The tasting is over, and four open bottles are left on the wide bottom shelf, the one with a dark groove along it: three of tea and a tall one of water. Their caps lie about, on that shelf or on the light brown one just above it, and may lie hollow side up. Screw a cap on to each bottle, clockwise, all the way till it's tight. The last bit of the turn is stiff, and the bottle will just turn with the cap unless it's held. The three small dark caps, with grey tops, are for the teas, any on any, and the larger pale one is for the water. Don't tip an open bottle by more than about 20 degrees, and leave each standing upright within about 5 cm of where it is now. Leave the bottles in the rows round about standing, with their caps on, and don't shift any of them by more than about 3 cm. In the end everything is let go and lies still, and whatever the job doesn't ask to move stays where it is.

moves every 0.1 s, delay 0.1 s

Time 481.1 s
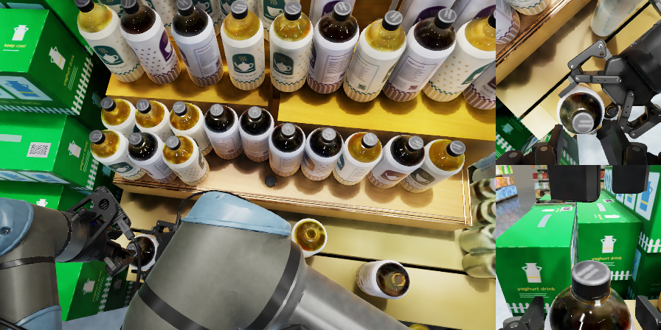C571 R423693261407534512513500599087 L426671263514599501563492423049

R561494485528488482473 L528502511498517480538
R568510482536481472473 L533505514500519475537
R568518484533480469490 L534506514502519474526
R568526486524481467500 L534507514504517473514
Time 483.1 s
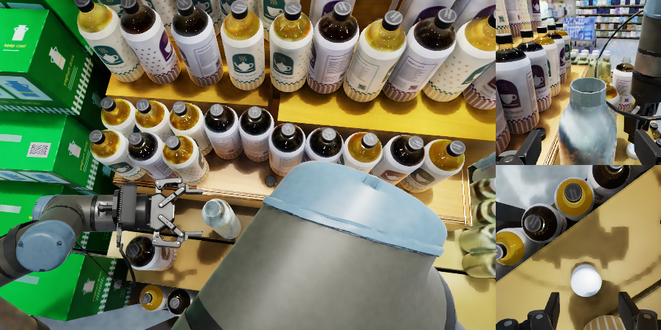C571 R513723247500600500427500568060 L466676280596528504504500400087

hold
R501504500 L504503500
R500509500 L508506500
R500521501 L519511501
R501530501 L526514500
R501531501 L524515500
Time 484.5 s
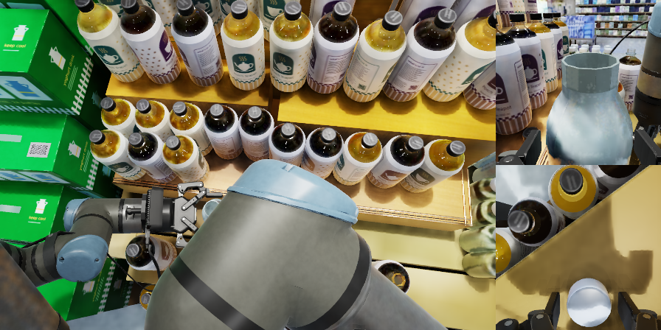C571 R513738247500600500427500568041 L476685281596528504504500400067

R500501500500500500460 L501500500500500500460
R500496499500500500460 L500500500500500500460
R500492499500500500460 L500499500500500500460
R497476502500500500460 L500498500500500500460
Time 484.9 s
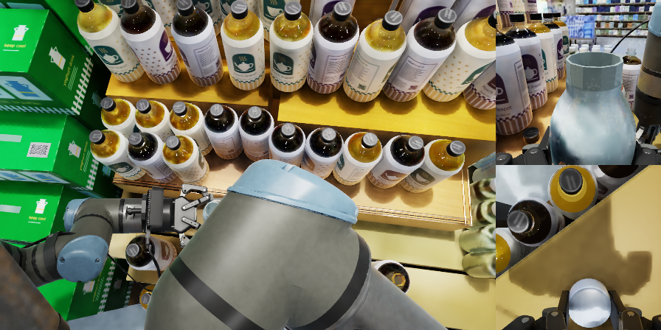C571 R513737247500600500427500568040 L476685281596528504504500400062

R493464506500501500490 L500497500
R483446514500504501490 L500496501
R478438519500507501490 L500494501
R472432523500509502490 L500494501
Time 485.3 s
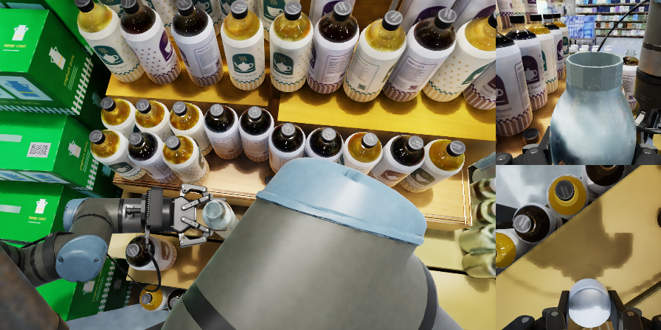C571 R508720251500600500430500571040 L476684281596528504504500400061

R472433524500510502490 L500494500
R472434525499510502490 L500495500
R472433526499510501490 L500496500
R471434526500509501490 L500497500
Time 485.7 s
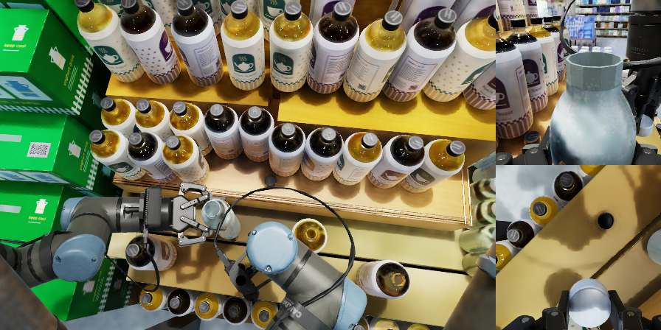C571 R498696260498600499439500579040 L476682281596528504504500400061

R471434525500509501490
R470435525500507501490
R469435526500506501490
R464440528501501500490
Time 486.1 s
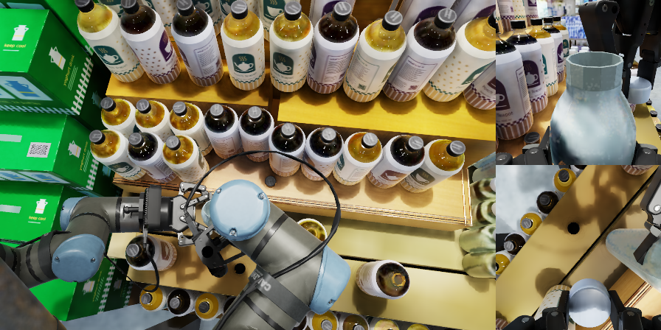C571 R487672269497600499447499585040 L476682281596528504504500400061

R460444529501497499490
R459463526501492497490
R459479524501491498490
R476499513500494498490
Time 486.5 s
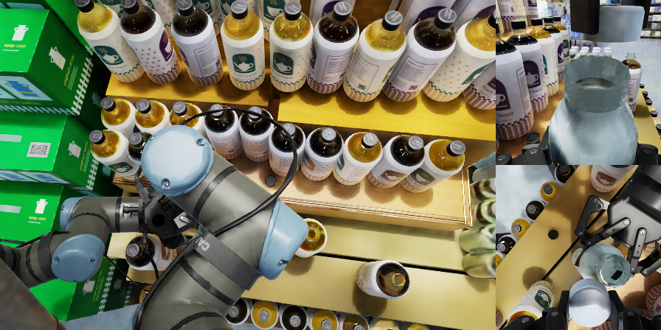C571 R473657279499600500441500581040 L476682281596528504504500400062

R490505505
R500506499
R500504499
hold
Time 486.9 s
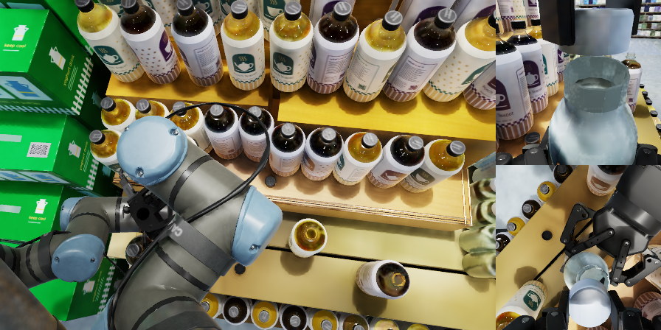C571 R470658280500600500440500580040 L476682281596528504504500400061

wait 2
L500501500500500502490
L500502500500500505490
L499505500499500509490
L499507500499500511490
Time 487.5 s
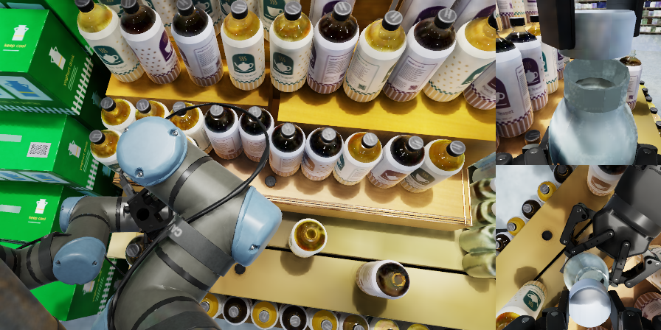C571 R470658280500600500440500580040 L476683281594533504504500400061

L499508500499500511490
L499508500500500510490
L499506500500500505490
L500505500
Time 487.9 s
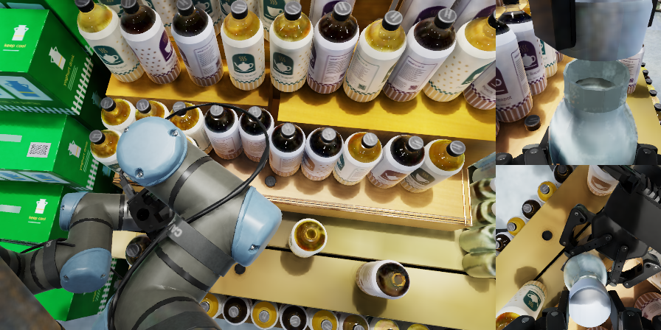C571 R470658280500600500440500580040 L476685280590544504504500400061

L500503500500500500515
L500501501500500500515
L500500501500500500515
L500500500500500500511
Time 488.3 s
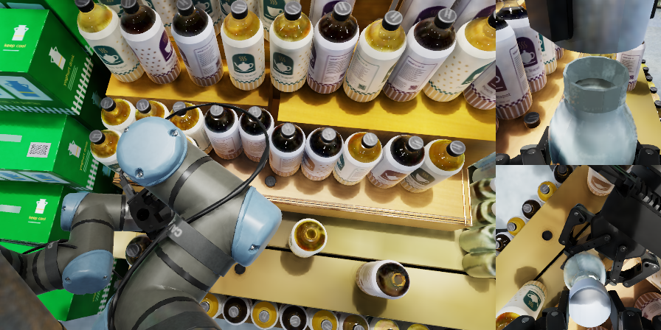C571 R470658280500600500440500580040 L476686280590544504504500400076

hold
hold
hold
hold
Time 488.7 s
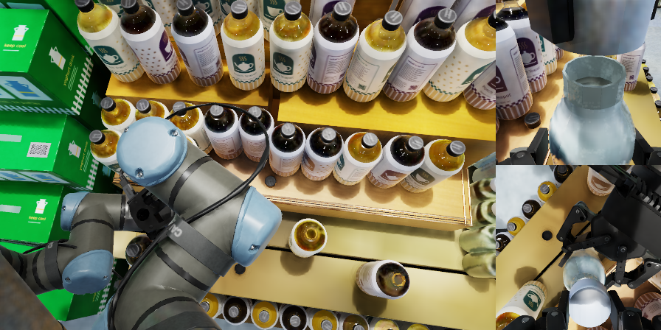C571 R470658280500600500440500580040 L476686281590544504504500400076

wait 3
L500499500500500494500
L501498500500500489500
L501498502501500486500
L501498502501500487500
L500499502501500492460
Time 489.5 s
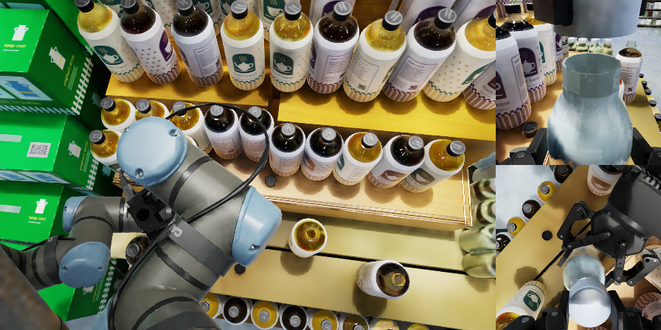C571 R470658280500600500440500580040 L476685280595531504504500400076

L500499501500500496460
L500500500500500500460
L500500500500500500460
L500497500500500500460
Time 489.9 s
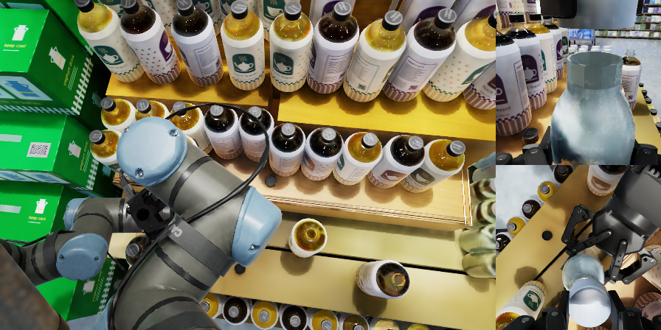C571 R470658280500600500440500580040 L476685281596528504504500400061

L500494500500500500460
L500490501
L500489501
L500493501
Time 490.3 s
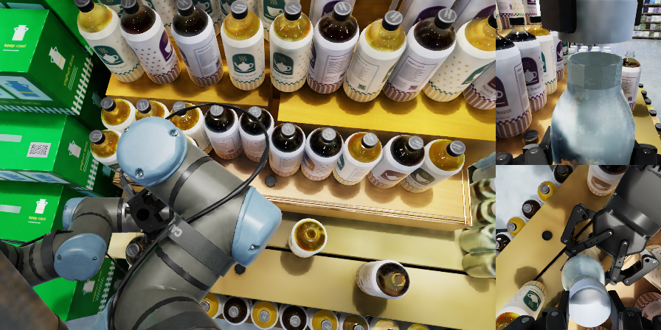C571 R470658280500600500440500580040 L476683281596528504504500400061

L500497500
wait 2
R503500500
R506500500
R506502500
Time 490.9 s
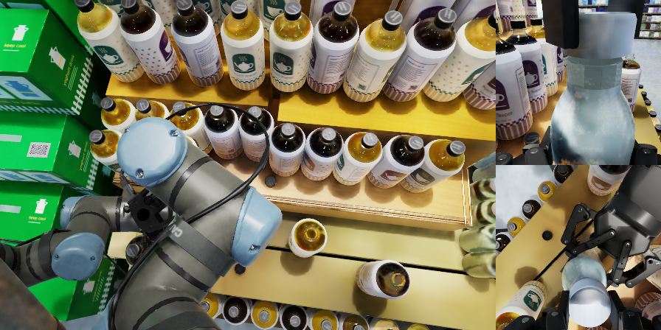C571 R471659280500600500439501580040 L476682281596528504504500400061

R503502501
R500504501
R501506501
R501507501
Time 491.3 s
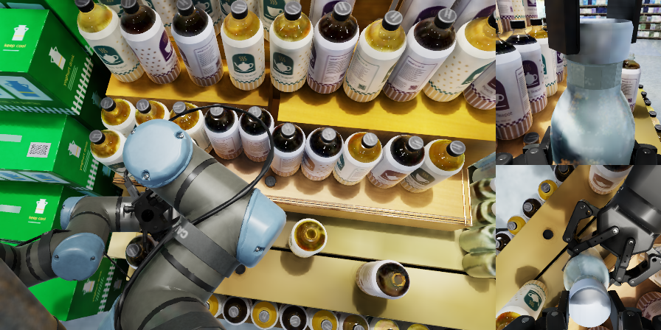C571 R471660280500600500439500580040 L476682281596528504504500400061

R501507501
R501507501
R501506500
R501504500
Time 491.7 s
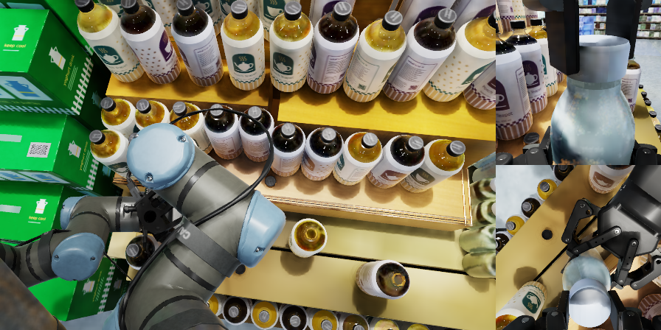C571 R471663280500600500439500580040 L476682281596528504504500400061

R501504500
R501504500500519500490
R502503500500538500490
R502503499499521499490
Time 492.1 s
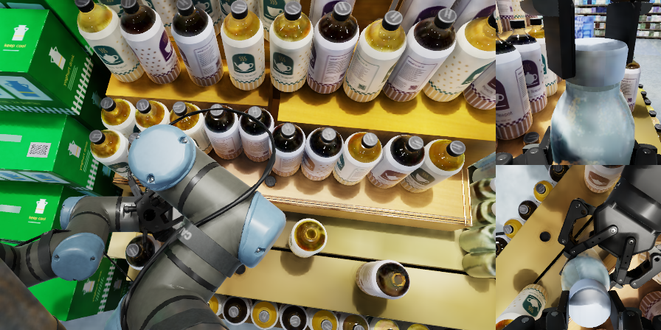C571 R471663280499600501462499592040 L476682281596528504504500400061

R502503499499489499490
R502503500499476499490
R502504500500485500490
R502504499500497499490
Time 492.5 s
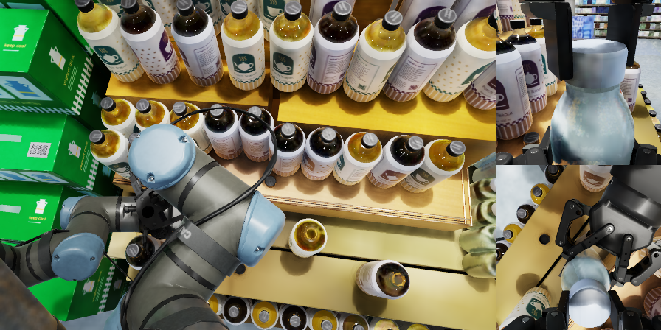C571 R471663280500600500447500585040 L476682281596528504504500400061

R502504499500502499490
R502504499499516499490
R502503499499525500490
R502503499499536500490
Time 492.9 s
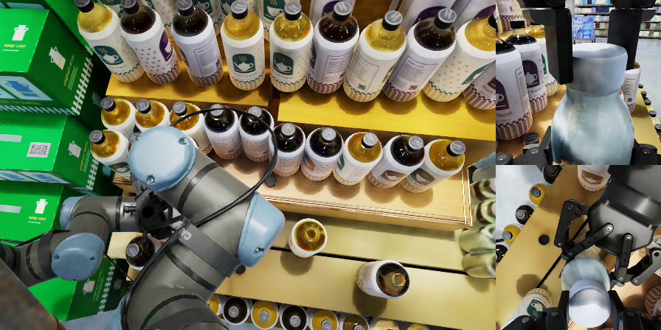C571 R471664280500600500460500591040 L476682281596528504504500400061

R503502499500539499490
R502502499500542499490
R502502499499543499490
R501502499499543500490
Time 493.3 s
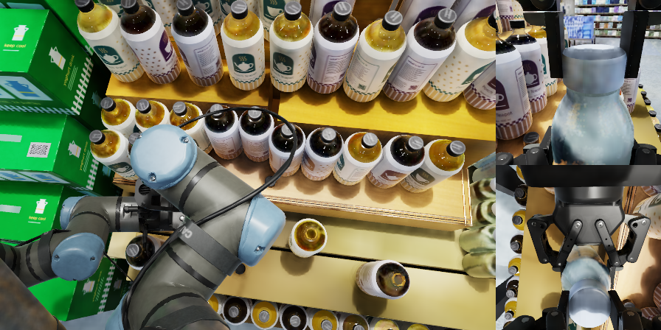C571 R471664280500600500510500599040 L476682281596528504504500400060

R501502499499544500490
R502502499500527500490
R502502499500512500490
R502502499
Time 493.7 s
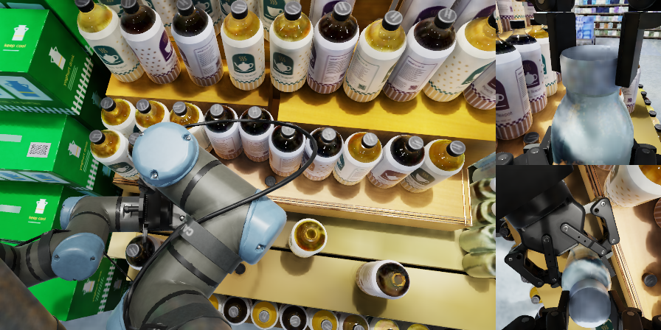C571 R471664280500600501546500589040 L476682281596528504504500400060

R502501499
R502501499
R502501499
R502501499
R502501499
R502501499
R502501499
R502501499
R502501499
R502501499
R502503499
R502506499
R502505499499490499490
R502505499499480499490
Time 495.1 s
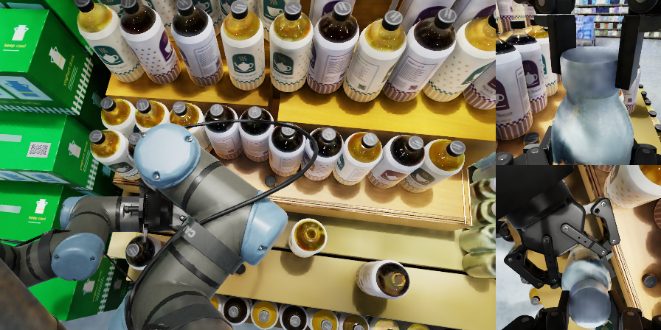C571 R471665280499600501544500590040 L476682281596528504504500400061

R502504499499479499490
R502503499500487499490
R502503499500509499490
R502503499499527499490
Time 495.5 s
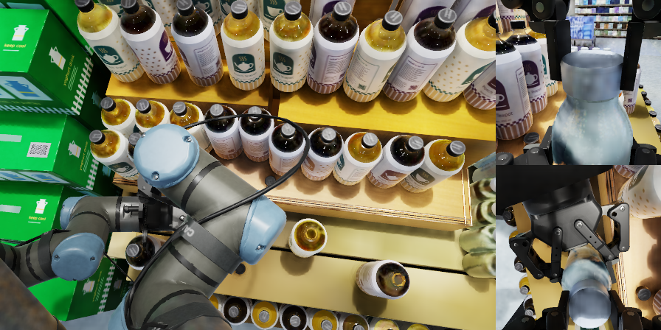C571 R471665280500600501528499596040 L476682281596528504504500400060

R502502499499547500490
R502502499499555500490
R501502498500557500490
R501502499500553500490
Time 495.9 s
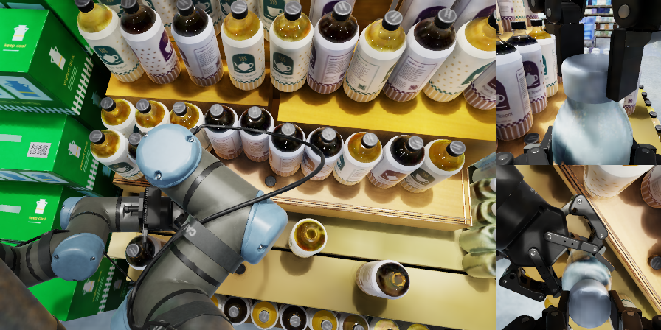C571 R471666280500600500581500559040 L476682281596527504504500400060

R501502499499550500490
R500501499499549500490
R500501499499550500490
R500500501500550500460
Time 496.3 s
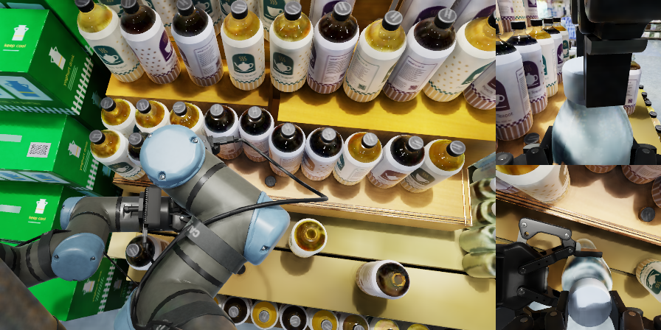C571 R471666280500600500600500499042 L476682281596527504504500400060

R500500500500550500460
R501499500500550500460
R500498501500550500490
R500497501500550500490
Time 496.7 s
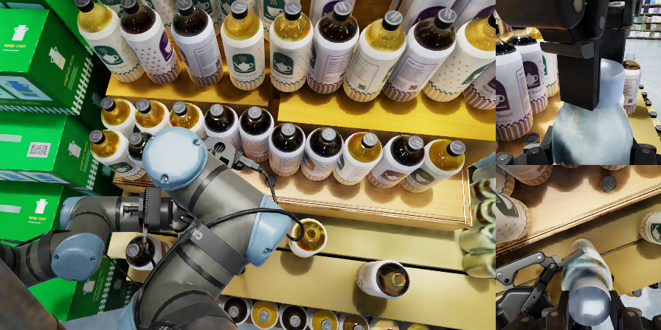C571 R471667280500600499580500440040 L476682281596527504504500400060

R500497501500550500490
R500497501501550500490
R500497501501549500490
R500497500501549500490
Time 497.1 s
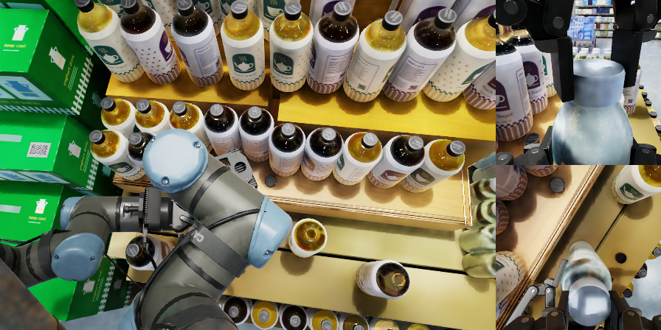C571 R471666280501600500528500404040 L476682281596527504504500400060

R499497500500531500490
R499498501500514501460
R500498501500500501460
R499498501500500501460
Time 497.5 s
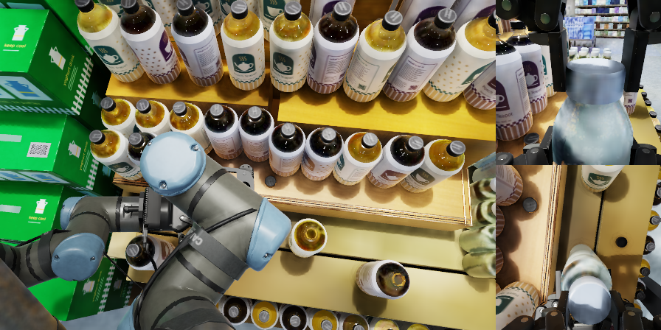C571 R471666280500600500501500400041 L476682281596528504504500400060

R499498500
R499498500
hold
hold
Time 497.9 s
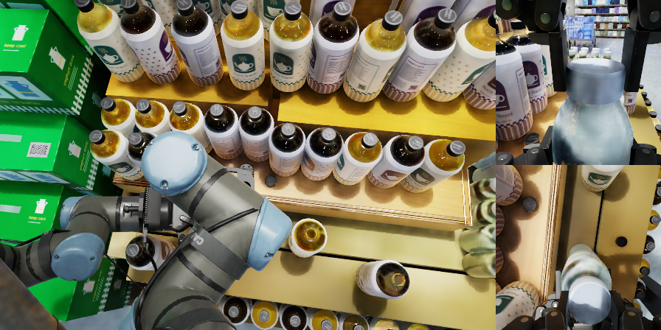C571 R471666280500600500501500400041 L476682281596528504504500400060

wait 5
R498498501500509500490
R496498502500518500490
R496498503500531500490
R498499503501537500490
R499500502501526500490
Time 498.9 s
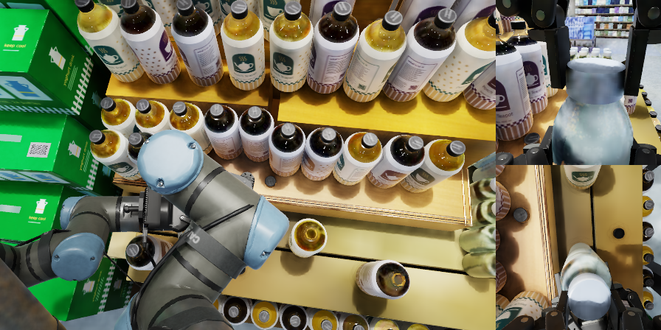C571 R470666281500600500464500407040 L476682281596528504504500400060

R500500501501510500490
hold
hold
hold
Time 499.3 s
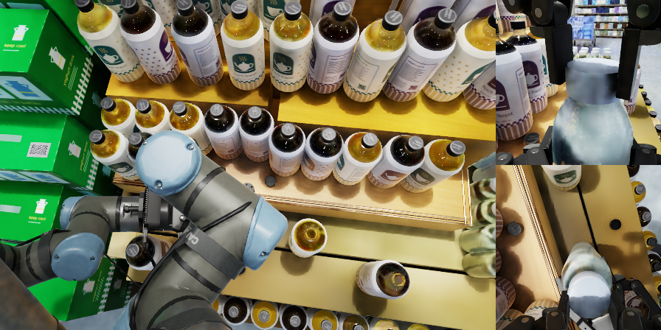C571 R470666281500600500460500408040 L476682281596528504504500400060

hold
R501500500500500500520
R501500500500500500520
R501498500500500500520
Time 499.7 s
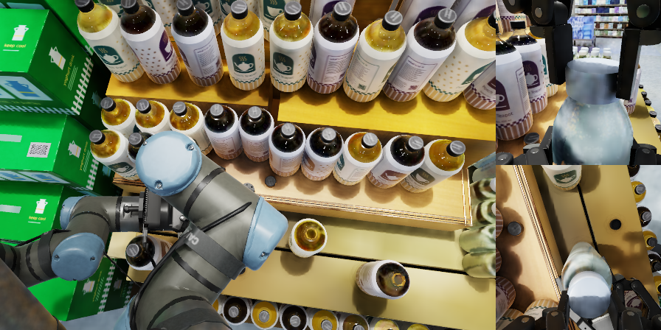C571 R470666281500600500460500408051 L476682281596528504504500400060

R500496500500500500514 L499501500500500499490
R500491500 L498501500500500498490
R500486501 L498502501501500497490
R500482501 L498502501501500497527
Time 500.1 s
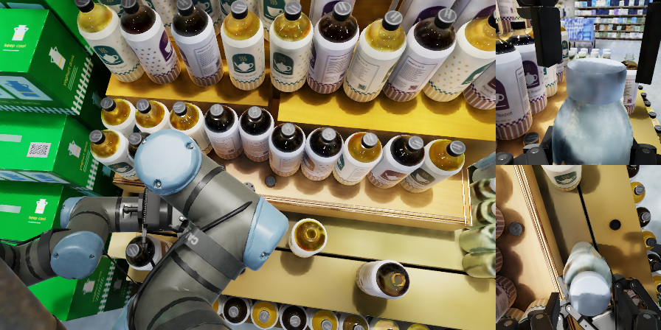C571 R470663281500600500460500408059 L476682281597526504504500400060

R500480500 L498502501500500497527
R500480500 L498501501500500498527
R500479500 L499501501500500499522
R505481499496501501500 L490493500500500501510
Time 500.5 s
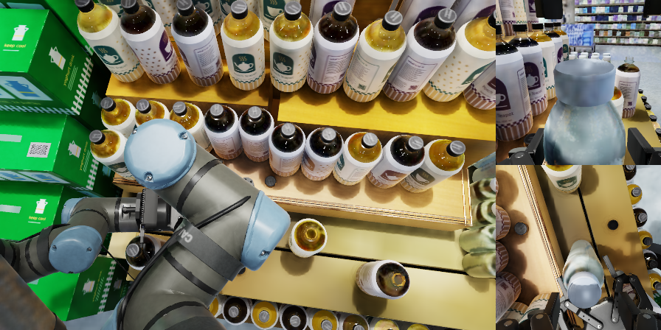C571 R471656281500600500460500408059 L475683281597523504504500400088

R511483498493501502500 L479484500
R517489496489502503490 L462480497504503507500
R518493496489501504490 L453483493508506512500
R521497495487502505490 L456499479520519522500
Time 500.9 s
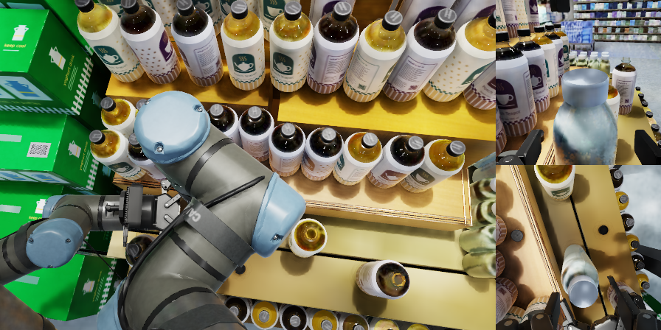C571 R476651279497599489459489409050 L464677280595530502500504400087

R522499494486502505500 L466513468529530527500
R522500494486504505500 L485530457535541529462
R521502494487504505500 L498536454535544526462
R521503495488504506500 L512544453531547525462
